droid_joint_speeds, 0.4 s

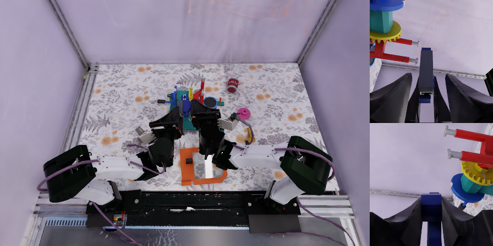R joints 60 87 41 45 62 79, 310 -15 255, 100 -1 1, 0 -18 -98, 24. L joints -69 79 27 48 -64 -105, 278 58 241, 100 0 0, 0 23 97, 45. Camera -194 15 965, 51 2 -86, 1 -100 -1

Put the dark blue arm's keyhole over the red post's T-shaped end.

[0.00, 0.00, 0.00, 0.00, 0.00, 0.00, 1.00, 0.00, 0.01, 0.01, -0.01, 0.00, 0.00, 0.47]
